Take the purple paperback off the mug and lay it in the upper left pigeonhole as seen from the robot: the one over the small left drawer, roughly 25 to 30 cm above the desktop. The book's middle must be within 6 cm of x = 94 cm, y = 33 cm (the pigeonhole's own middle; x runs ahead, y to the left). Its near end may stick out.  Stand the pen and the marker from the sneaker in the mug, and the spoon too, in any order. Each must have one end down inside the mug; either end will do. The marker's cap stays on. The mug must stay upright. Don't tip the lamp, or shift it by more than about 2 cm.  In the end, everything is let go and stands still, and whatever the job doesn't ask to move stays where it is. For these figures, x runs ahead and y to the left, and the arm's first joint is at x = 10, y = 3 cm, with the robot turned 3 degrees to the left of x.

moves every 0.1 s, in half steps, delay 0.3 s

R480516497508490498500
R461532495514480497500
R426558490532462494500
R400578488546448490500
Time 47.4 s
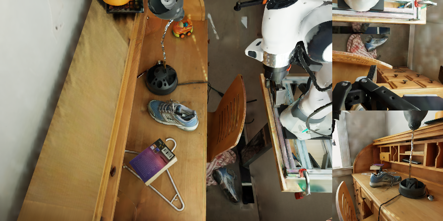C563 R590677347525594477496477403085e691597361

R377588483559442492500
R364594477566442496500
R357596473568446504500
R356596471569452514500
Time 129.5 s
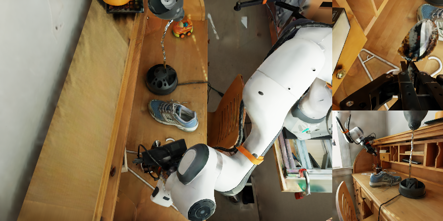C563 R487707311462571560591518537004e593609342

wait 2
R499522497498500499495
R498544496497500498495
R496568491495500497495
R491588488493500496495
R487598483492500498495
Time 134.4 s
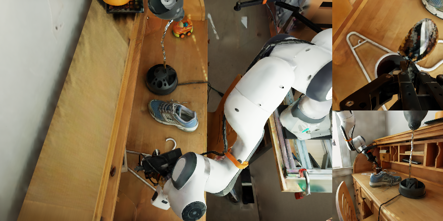C563 R486730309464574558592516536005e584620340

R500500500500500500521
R500500500500500500512
hold
hold
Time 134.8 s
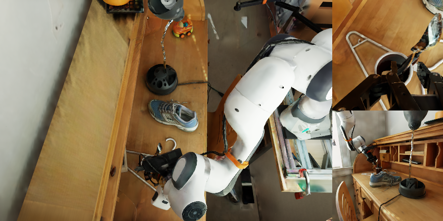C563 R486731309464574557592516536035e584620340

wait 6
R511482490
R524466480
R537444474
R549428474
R557404488
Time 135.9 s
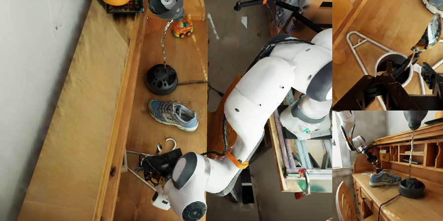C563 R486730308464574557592516537043e585619340

R557388502502504497500
R553384514503504495500
R550388521503504495500
R540426520503504495500
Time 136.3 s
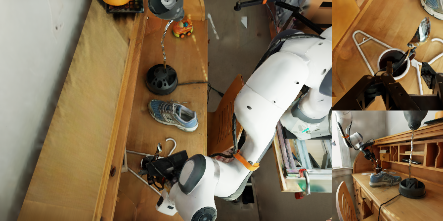C563 R490720304462574556591518538043e589614340

R533462515
R524490510501502494500
R520506505500502493500
R517508503499504494500
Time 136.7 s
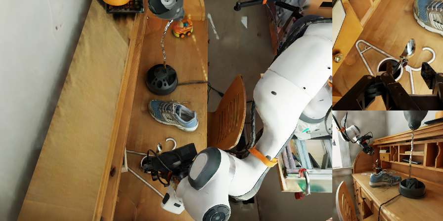C563 R494704305462573557591518538043e597606342

R513504501499504494500
R510500499
R507498500
R503496499
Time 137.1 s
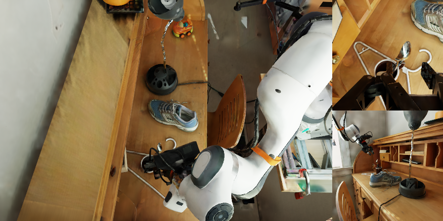C563 R496704306463573557591517538043e599604342

hold
R497496501
hold
hold
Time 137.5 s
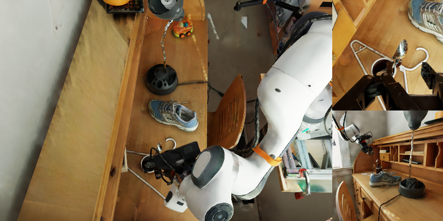C563 R497705306464574557592516537043e599604343

hold
hold
hold
hold
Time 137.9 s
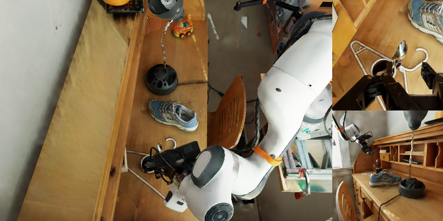C563 R497704306465574558592516537043e599604343

hold
hold
hold
hold
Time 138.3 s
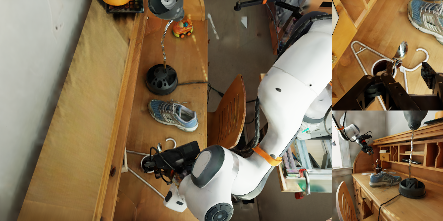C563 R497704306464574558592516536043e599604343

hold
hold
hold
hold
